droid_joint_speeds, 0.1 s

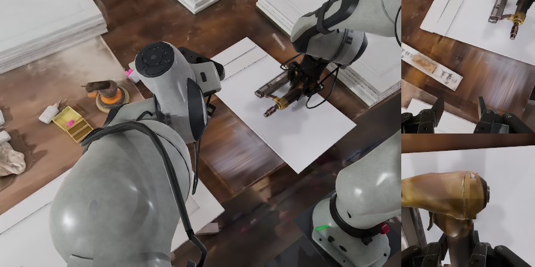R joints -18 6 -9 -146 21 143 42, 394 -459 83, 0 21 -98, -100 -6 -1, 36. L joints -41 -5 1 -139 -19 153 40, 433 -82 247, 18 -35 -92, -90 -44 -1, 52. Camera 17 175 962, 42 -27 -87, -55 -84 0

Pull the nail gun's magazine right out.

[-0.02, 0.20, 0.04, 0.03, 0.14, 0.14, -0.13, 1.00, -0.06, 0.40, -0.05, 0.41, -0.05, -0.08, 0.26, 0.41]
